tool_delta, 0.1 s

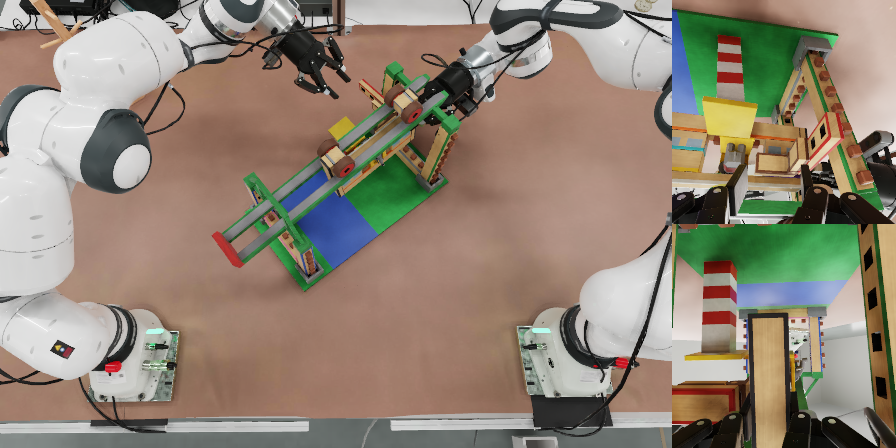R 169 831 582, -76 25 -60, 62 0 -79, 32. L 1 787 650, 70 63 -35, 56 -18 81, 47. Camera 1036, -1 94 35, 100 1 0

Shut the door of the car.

R500500500500500500468 L512531491490504490502
